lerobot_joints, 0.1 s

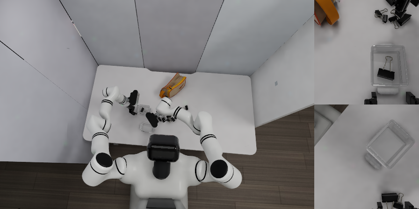R joints 72 122 -126 -46 -127 -74 113, 331 6 47, 5 4 -100, 81 58 7, 44. L joints -49 -103 91 30 124 74 -81, 390 187 28, -1 -32 -95, -100 7 -2, 56. Camera 15 12 1276, 32 2 -95, 4 -100 0
{"right_j1.pos": 72.3, "right_j2.pos": 122.0, "right_j3.pos": -126.2, "right_j4.pos": -46.3, "right_j5.pos": -127.1, "right_j6.pos": -74.3, "right_j7.pos": 112.5, "right_grip.pos": 71, "left_j1.pos": -49.0, "left_j2.pos": -103.3, "left_j3.pos": 90.5, "left_j4.pos": 29.7, "left_j5.pos": 123.6, "left_j6.pos": 74.4, "left_j7.pos": -81.2, "left_grip.pos": 91}

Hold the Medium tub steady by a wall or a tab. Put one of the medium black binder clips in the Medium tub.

{"right_j1.pos": 73.4, "right_j2.pos": 123.4, "right_j3.pos": -130.2, "right_j4.pos": -43.3, "right_j5.pos": -125.1, "right_j6.pos": -70.3, "right_j7.pos": 112.5, "right_grip.pos": 71, "left_j1.pos": -50.5, "left_j2.pos": -104.5, "left_j3.pos": 90.2, "left_j4.pos": 25.6, "left_j5.pos": 123.2, "left_j6.pos": 72.1, "left_j7.pos": -79.3, "left_grip.pos": 92}
